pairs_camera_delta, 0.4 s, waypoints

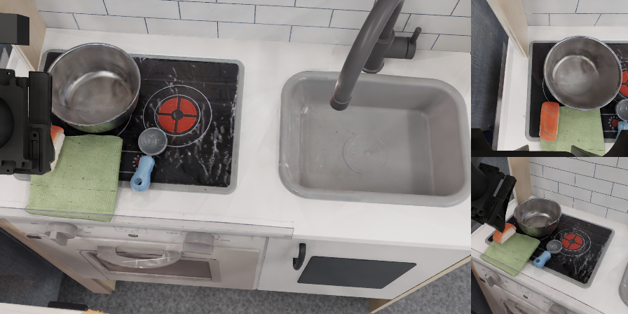R -235 -2 588, 4 -14 99, 100 7 -3, 53. Camera 675, 0 -40 -91

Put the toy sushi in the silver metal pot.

position x=-2 y=+8 z=-1 rotation rx=+0.4 ry=+1.1 rz=+0.9 grip=+1
